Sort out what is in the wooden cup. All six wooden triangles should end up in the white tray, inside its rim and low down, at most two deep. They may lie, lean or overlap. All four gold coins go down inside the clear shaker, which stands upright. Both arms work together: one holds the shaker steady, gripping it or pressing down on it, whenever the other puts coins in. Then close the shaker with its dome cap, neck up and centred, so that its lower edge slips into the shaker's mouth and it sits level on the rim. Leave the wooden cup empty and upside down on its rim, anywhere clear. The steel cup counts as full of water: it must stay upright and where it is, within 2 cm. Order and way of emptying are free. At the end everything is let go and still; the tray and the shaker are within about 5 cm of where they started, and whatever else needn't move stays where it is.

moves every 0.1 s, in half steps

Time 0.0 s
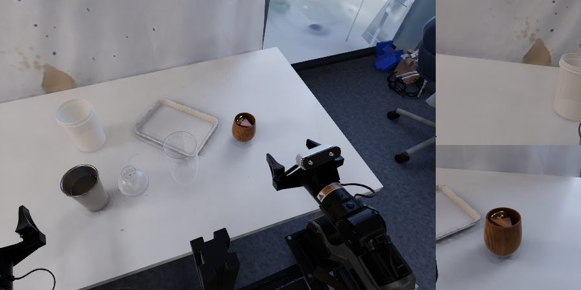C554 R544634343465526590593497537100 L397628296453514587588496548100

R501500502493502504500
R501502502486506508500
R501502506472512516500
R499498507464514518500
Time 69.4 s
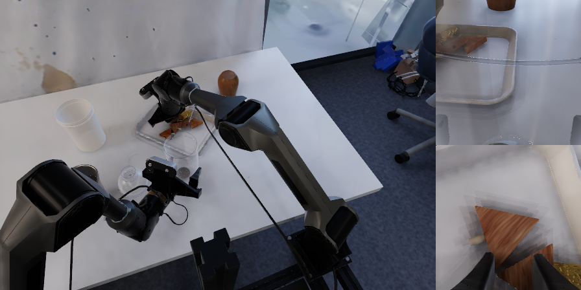C554 R464676406491593535574483565024 L478670354536535587593500462082

R501508497
R501506497
R501506497
R501506497
R501506497
R501506497
R501504497
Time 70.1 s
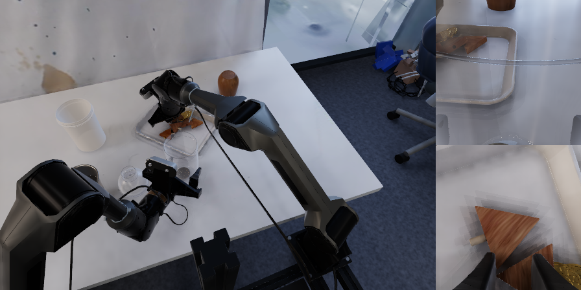C554 R464676406491593535574482565023 L478670354536535587593500462082

R501504497
R501504497
R501504497
R501504497
R501504497
R501504497
hold
R499490498
R499476498
R501472497
R499470498
R503464498501500502517
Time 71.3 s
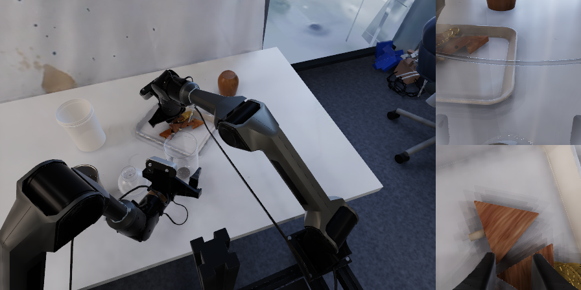C554 R464676406493594534574482565026 L478670354536535587593500462082

R509458495501498502517
R512454493502498503523
R511448496503498505515
R505450502506500506507
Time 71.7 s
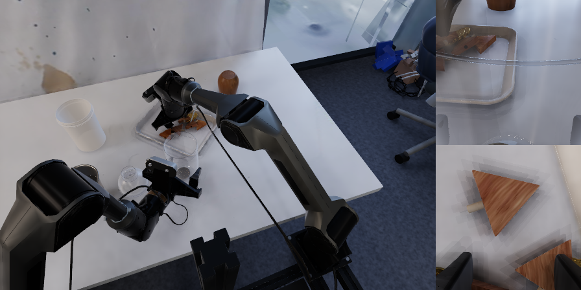C554 R468676403496595531573481566053 L478670354536535587593500462082

R497450511507500508500
R491450517508500509500
R489450518508498509500
R489450518509500511500
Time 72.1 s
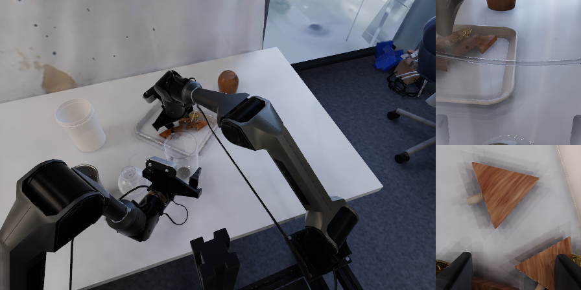C554 R468675402496595531573481566053 L478670354536535587593500462082

R489450518508500509500
R491456517508500509500
R492468514507500508500
R495482507
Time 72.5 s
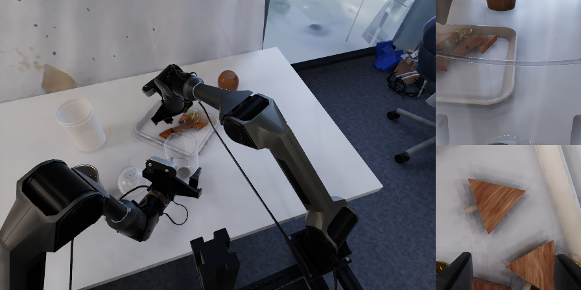C554 R468670404493594533574482565053 L478670354536535587593500462082

R494494506
R495498503
R497500502
hold
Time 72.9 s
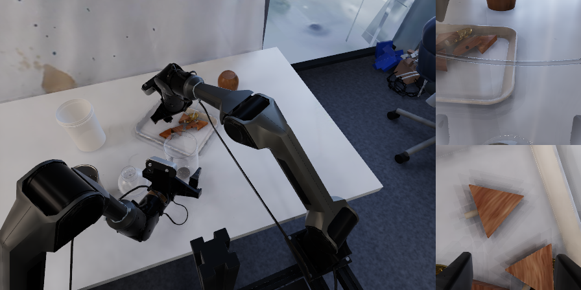C554 R467670404492594534574482565053 L478670354536535587593500462082

hold
hold
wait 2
R512502500495506496500
R523502503490512494500
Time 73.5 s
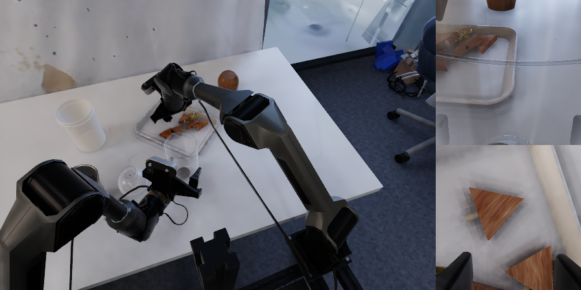C554 R467669405492594534574482565053 L478670354536535587593500462082

R529502502487516493500
R533508502486518492500
R526512497490514494500
R516514496493508495500
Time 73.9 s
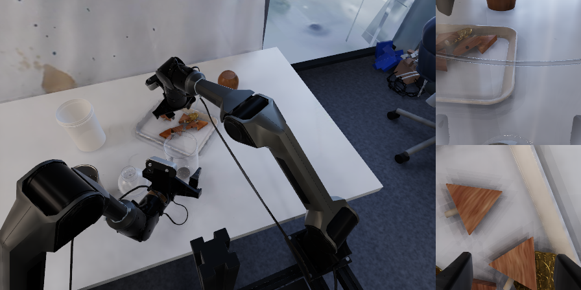C554 R470668406496595531578483560053 L478670354536535587593500462082

R509522492494506497500
R508532493494504497500
R508528493495504496500
R507532496
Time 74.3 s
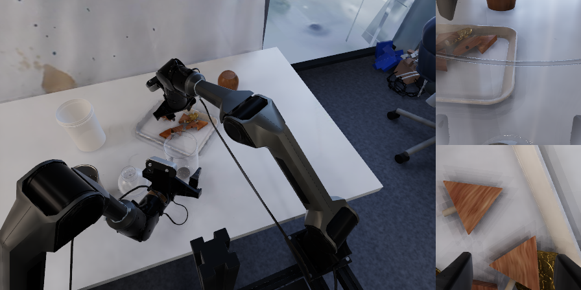C554 R471670406497595530579484560053 L478670354536535587593500462082

R507532496
R507534496
R507534496
R507534496
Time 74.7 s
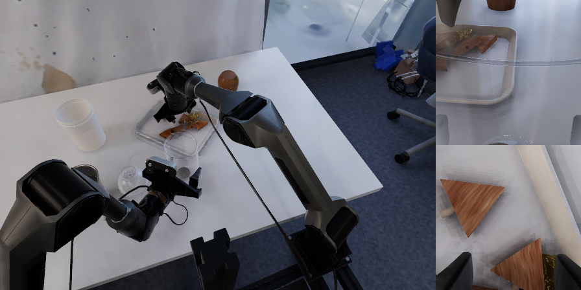C554 R470673406497595530579484559053 L478670354536535587593500462082

R507534496
R507530496
R507524496
R507520496
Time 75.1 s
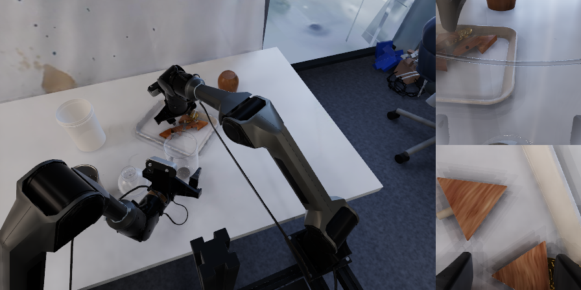C554 R470675406497596529579484559053 L478670354536535587593500462082

R507516496
R507516496
R507514496
R505510497
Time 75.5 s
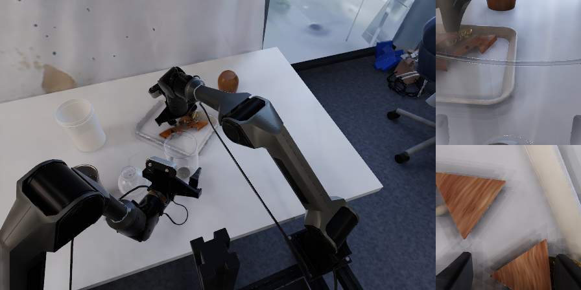C554 R471677405498596529579484559053 L478670354536535587593500462082

R502504499500500500470
R500500500500500500470
R500500500500500500483
R500498500500500500487
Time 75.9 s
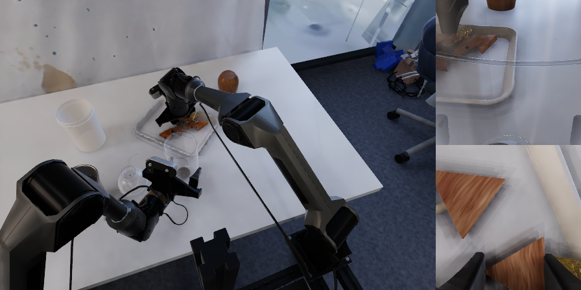C554 R471677405498596529579484559036 L478670354536535587593500462082

R500498500500500500487
R499498498500500500487
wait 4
R500492500
R498486501501498502490
R494470501503496505490
R489454501504496507490
R470450496509492511490
R453452490512490516490
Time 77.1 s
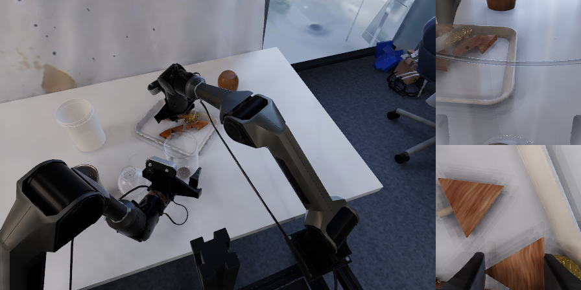C554 R470672406495595531579484559036 L478670354536535587593500462082

R429466480513488520490
R414476477514486524490
R410488475514486524490
R413496475513488523490
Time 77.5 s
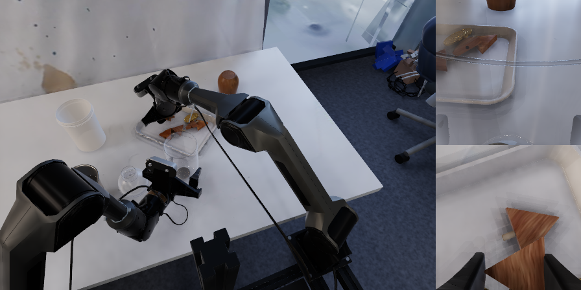C554 R460670402485592537576487564036 L478670354536535587593500462082

R428506483511492519490
R444516490508496514490
R469530497504498507490
R484538500
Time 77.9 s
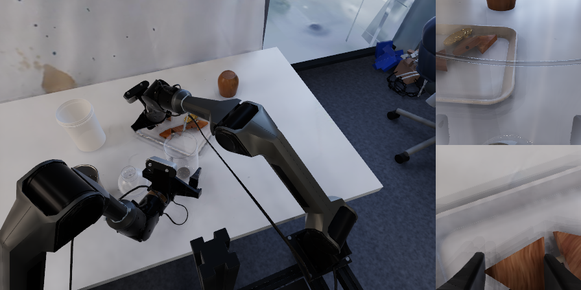C554 R450674399477589540575490566036 L478670354536535587593500462082

R490528503
R493518504
R494510501
R494504501
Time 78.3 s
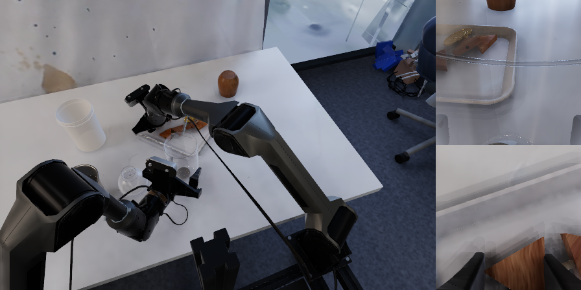C554 R450677400476589540575490566036 L478670354536535587593500462082

R496502500
R496500500
R496500500502498503514
R496498500502498503514
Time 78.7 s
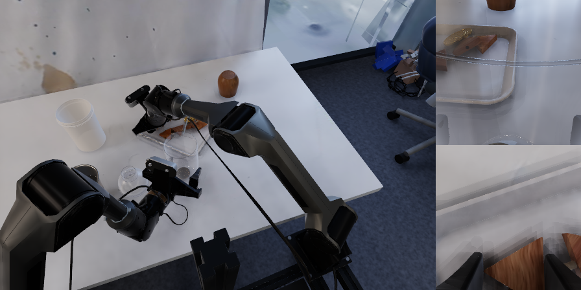C554 R450677400476588540575490566043 L478670354536535587593500462082

R496498500501498502510
R497496499
R498496501
hold
R498490501
R498482501
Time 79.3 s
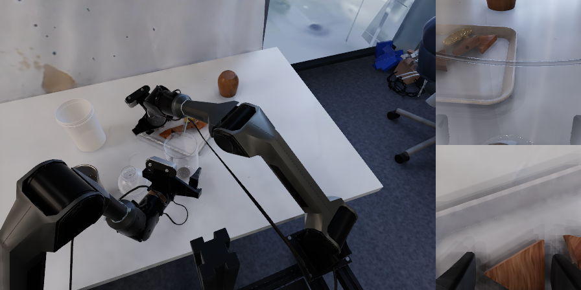C554 R450677400475588540574491566049 L478670354536535587593500462082

R500464500
R502446499
R514436501497502499500
R527434503495502498500
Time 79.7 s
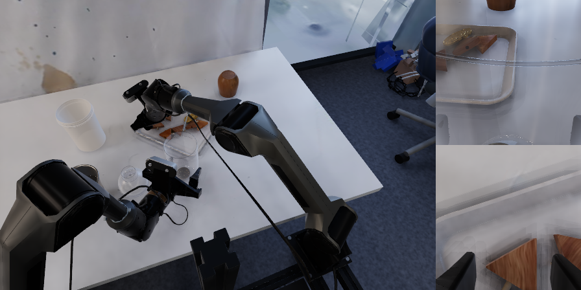C554 R450671399476588540574490566049 L478670354536535587593500462082

R554450506489502497500
R577466514484502495500
R594486516480502493506
R600502515478502489506
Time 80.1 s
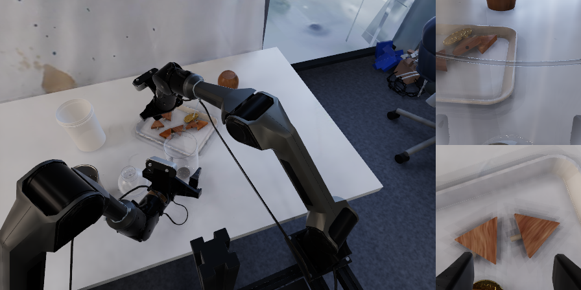C554 R460664402478591534574494567053 L478670354536535587593500462082

R590510509479502491500
R576510505482502492505
R563506501484500493505
R553504500485500494500
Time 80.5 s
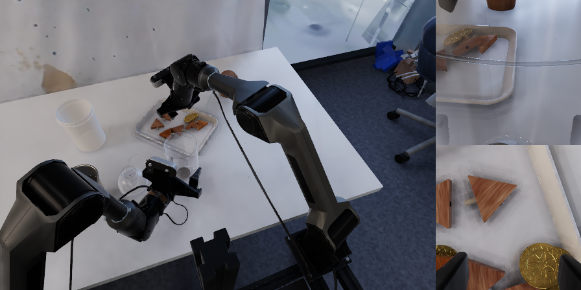C554 R472666404482595526575496567058 L478670354536535587593500462082

R546502500488500495500
R538504499489502497500
R533504498492502498500
R523502496492500498500
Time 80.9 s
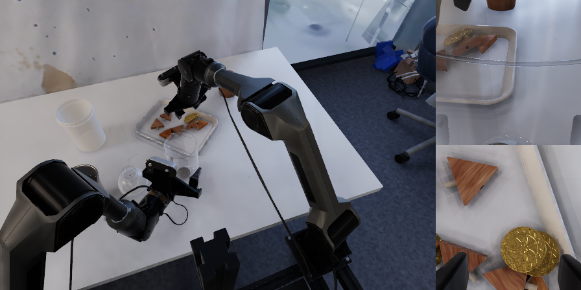C554 R477666404483596522575498567059 L478670354536535587593500462082

R521502497494500497500
R522500499494500497500
R523500501495502498500
R526500501493502499500
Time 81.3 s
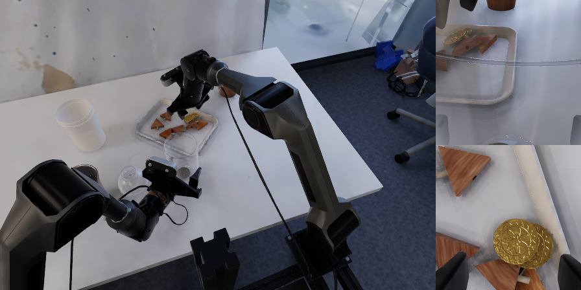C554 R479666404484597521574498567059 L478670354536535587593500462082

R523500501493502499500
R517500497
R511500496
R507498496
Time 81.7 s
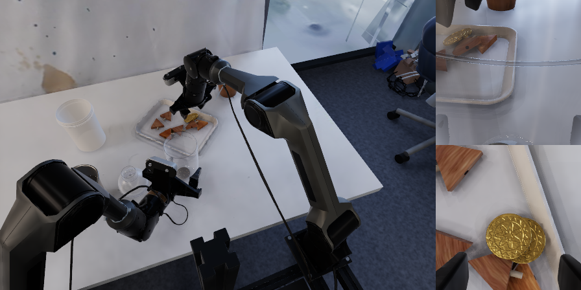C554 R480666404484597519575499567059 L478670354536535587593500462082

R507498496
R508498498
R506498499
R504498500
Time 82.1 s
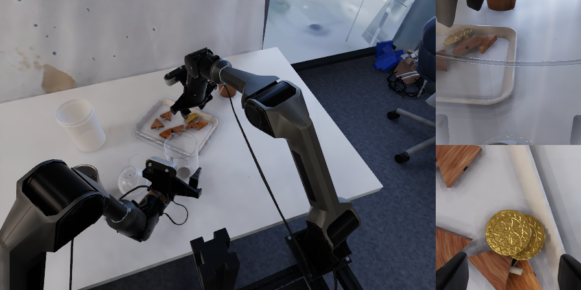C554 R481666404485597518575500566059 L478670354536535587593500462082

hold
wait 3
R497506504505504493500
R495510507508506486500
R488516511515512478500
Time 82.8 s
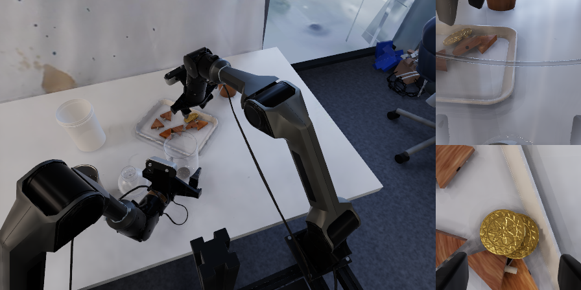C554 R482666405488597520576496564059 L478670354536535587593500462082

R484522516519514469500
R484524512517512472500
R489522509514510476500
R494522506508508486500
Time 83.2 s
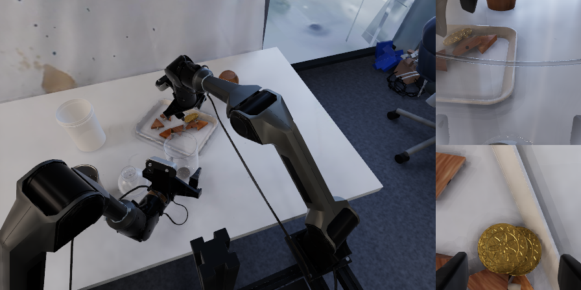C554 R479669406502596528577481561059 L478670354536535587593500462082

R499524507505506493500
R498526505
R496528505
R495528503
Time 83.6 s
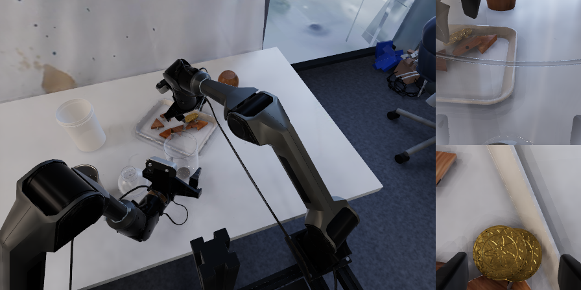C554 R479672406506596528578478558059 L478670354536535587593500462082

R493526504
R495528503
R495530503
R495528503
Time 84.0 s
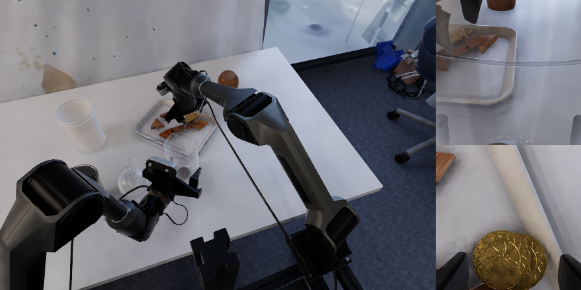C554 R479674407505596529578478558059 L478670354536535587593500462082

R496522500
R496516500
R496514500
R494512501
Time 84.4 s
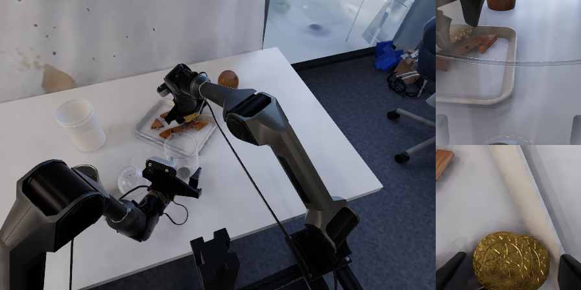C554 R479675407505596529578478558059 L478670354536535587593500462082

R494512501
R496510500
R497506499502500499470
R500504500500500500470
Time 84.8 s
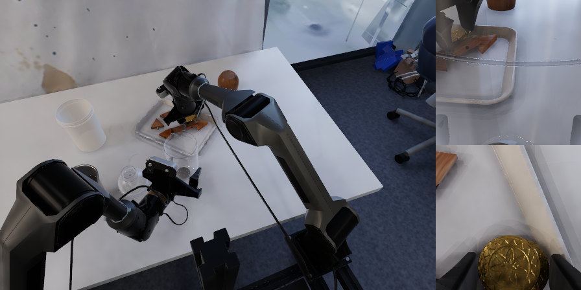C554 R479676407506595530578477558042 L478670354536535587593500462082

R500502500500500500483
R500502500500500500492
R500502500500500500492
R500500500500500500492
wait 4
R502494499
R502488499
R502474499
R502460499
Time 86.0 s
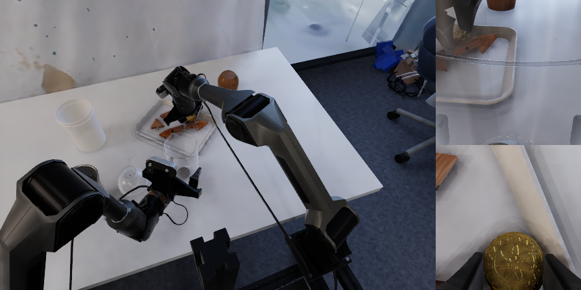C554 R478677407505595530578477558038 L478670354536535587593500462082

R499456498
R498452501
R497458502
R494468501
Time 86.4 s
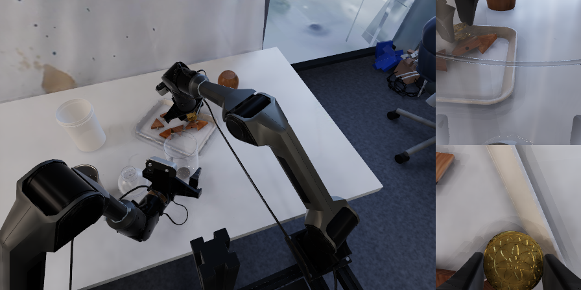C554 R479673407507595530578476557038 L478670354536535587593500462082

R496474500
R496478500
R496478500
R496478500
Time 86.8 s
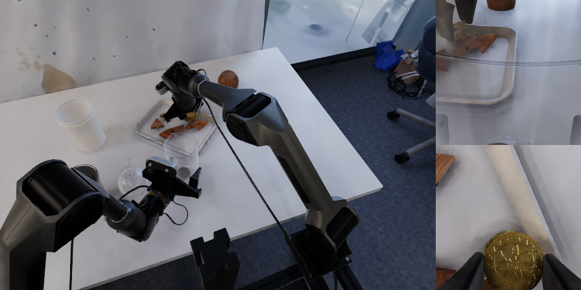C554 R479673407507595530578476557038 L478670354536535587593500462082

R494480501
R496486500
R497494499
hold
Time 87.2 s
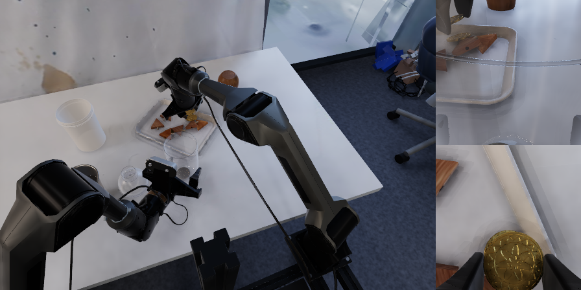C554 R479670407506595530578477558038 L478670354536535587593500462082

hold
hold
R500488491501498502490
R500476484500496504490
R501444461500490509490
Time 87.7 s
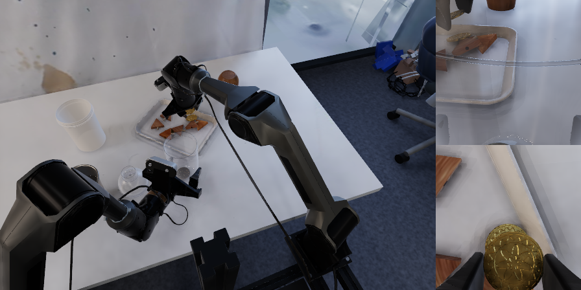C554 R479667405505595530578478558038 L478670354536535587593500462082

R498422444501484513490
R496402431502480515490
R494392428503478517490
R494396421501476518490
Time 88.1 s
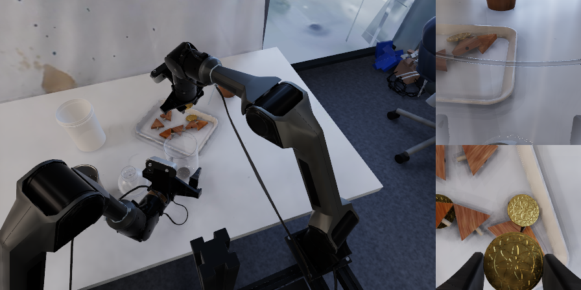C554 R479652396495595531574483565038 L478670354536535587593500462082

R496402415501476518490
R496412406498474517490
R496422399495472516490
R497446401492474511490
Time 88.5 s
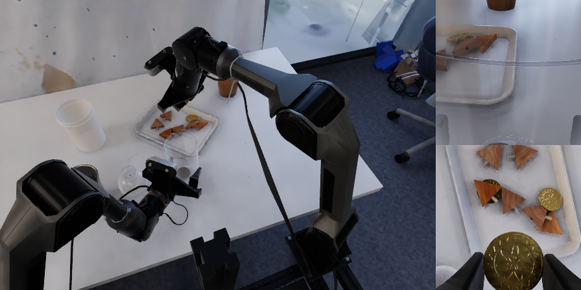C554 R478632380479593529564491576038 L478670354536535587593500462082

R498470402491478508490
R500486410490484503490
R501504412490488499490
R498514411489490497490
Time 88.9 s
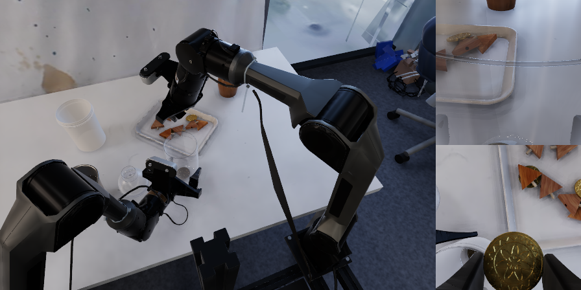C554 R477627365473594523557496582038 L478670354536535587593500462082

R499520413489492497490
R500528427489496497490
R500534438492498498490
R500538468
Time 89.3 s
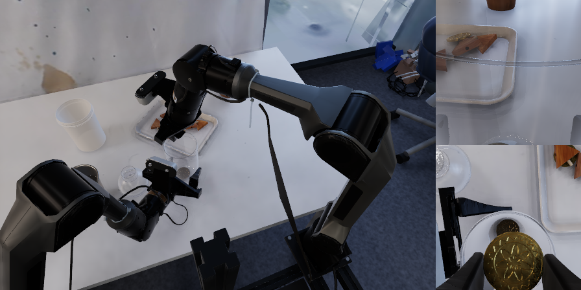C554 R477630354474595517553499585038 L478670354536535587593500462082

R498540492
R497548506
R497556511
R497570511
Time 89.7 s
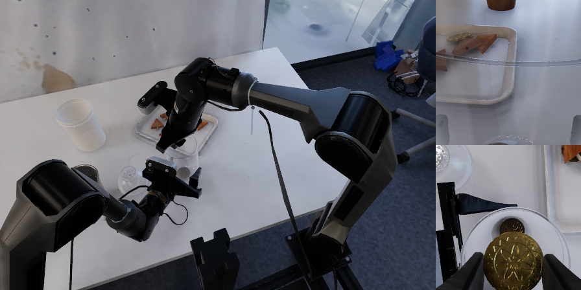C554 R477636352474595517553499585038 L478670354536535587593500462082

R498582508
R498572508
R499558507
R499536507
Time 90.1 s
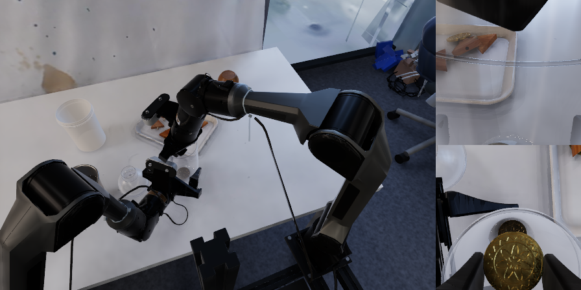C554 R477645353474595517553499585038 L478670354536535587593500462082

R501524506
R501518506499502498514
R503518505499502498510
R502518503499502498506
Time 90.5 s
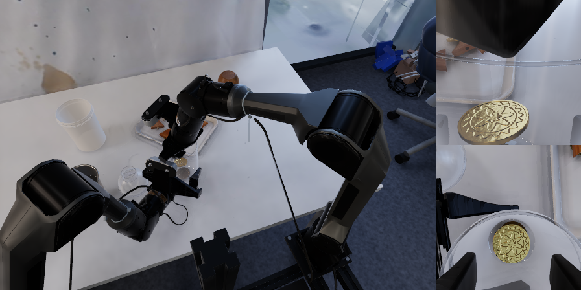C554 R477645353474595517553499585048 L478670354536535587593500462082

R502516503
R502514503
R504512503
R504498500
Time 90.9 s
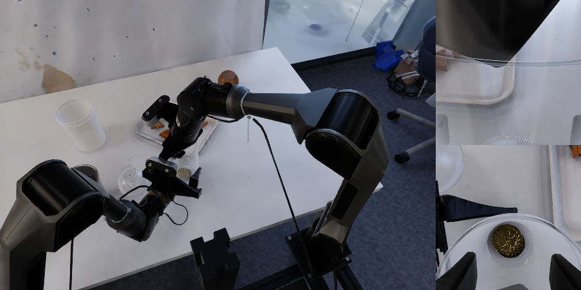C554 R477646353474595517553499585047 L478670354536535587593500462082

R504486500
R504458500
R506430499
R504408511
R504400523
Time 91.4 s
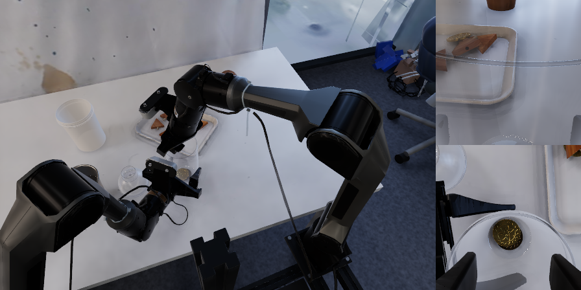C554 R477641354476596516554500584047 L478670354536535587593500462082

R507420549506502506500
R510442568507500508500
R511464565506500506500
R509486569
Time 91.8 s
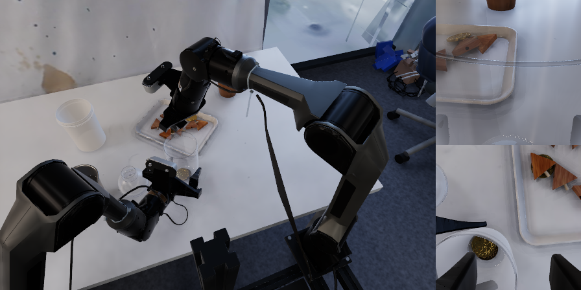C554 R479631365473594520555499583047 L478670354536535587593500462082

R506500572501500502500
R504504573501502502500
R504516573500502500500
R503524571499502498500
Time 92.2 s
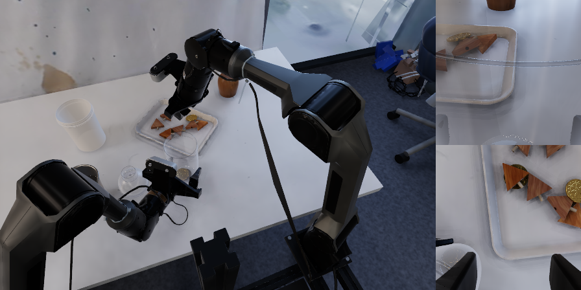C554 R480635377474595519557499582047 L478670354536535587593500462082

R502530570498502497500
R502538565498502497500
R500542562498502497500
R501544559498502497500
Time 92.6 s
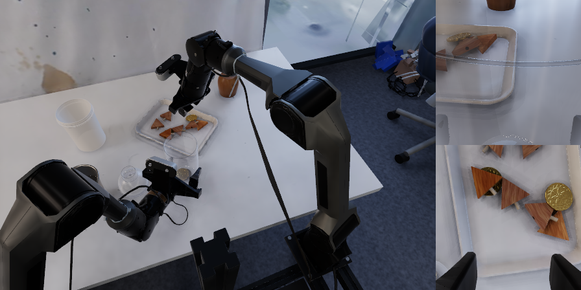C554 R481644387478596517559499581047 L478670354536535587593500462082

R498548558499502498500
R497550557500504500500
R496550555
R495528540504502503500
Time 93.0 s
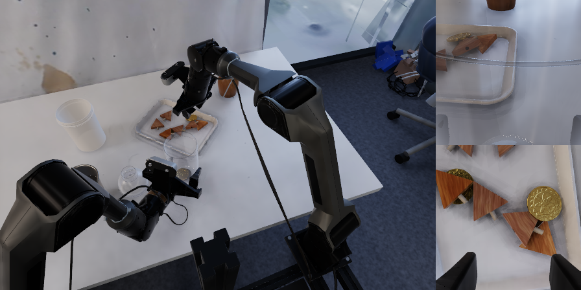C554 R482656395481597515561500579047 L478670354536535587593500462082

R493522536504500503505
R492516534504500503505
R491516537
R494516533503500501500
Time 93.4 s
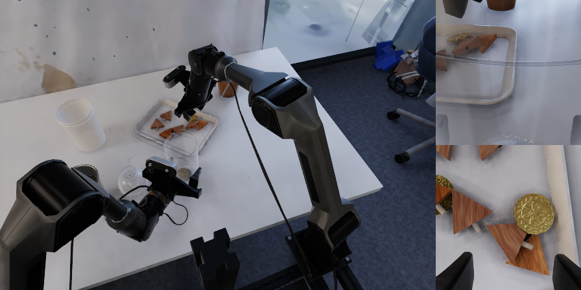C554 R482662399482597514561500579052 L478670354536535587593500462082

R493510529
R493504525
R495500519
R495498519504500503500
